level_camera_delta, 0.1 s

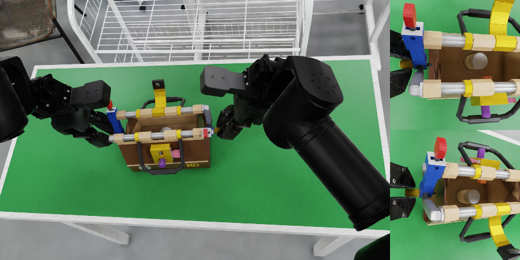R -65 778 355, -52 86 -1, 0 1 100, 13. L -336 779 356, 26 97 2, 0 2 -100, 13. Camera 915, -15 90 41, 99 16 0

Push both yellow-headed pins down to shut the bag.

R500507499500500500487 L500507499500500500487
